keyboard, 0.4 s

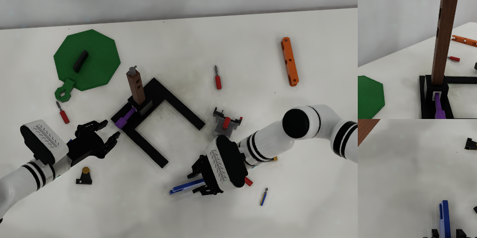R 39 993 156, -55 81 -19, -33 -1 94, 28. L -163 989 274, 56 58 59, 73 0 -69, 34. Camera 1038, 0 96 29, 100 0 0

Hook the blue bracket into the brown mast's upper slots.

R> a6 f10 s2 x1 L> x1
